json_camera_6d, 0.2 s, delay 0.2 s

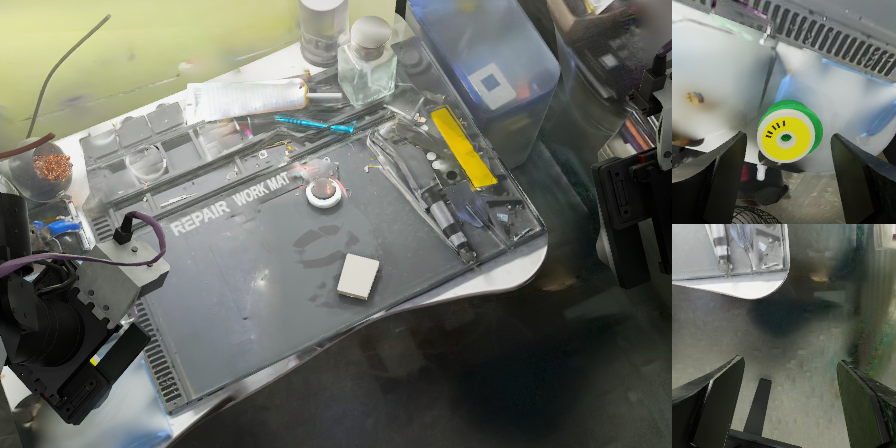R 266 6 685, -20 -16 97, 93 -33 14, 75. L -252 141 775, 18 22 96, 73 63 -28, 69. Camera 806, 0 -39 -92
{"right": {"position": [0.266, 0.006, 0.685], "rotation": [-0.300, -0.929, -0.215, 0.933, -0.333, 0.137], "gripper": 0.075}, "left": {"position": [-0.252, 0.141, 0.775], "rotation": [0.664, -0.746, 0.049, 0.727, 0.629, -0.276], "gripper": 0.069}}

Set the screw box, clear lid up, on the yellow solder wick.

{"right": {"position": [0.212, 0.009, 0.703], "rotation": [-0.187, -0.961, -0.203, 0.974, -0.208, 0.091], "gripper": 0.068}, "left": {"position": [-0.252, 0.124, 0.733], "rotation": [0.659, -0.750, 0.048, 0.732, 0.626, -0.270], "gripper": 0.069}}
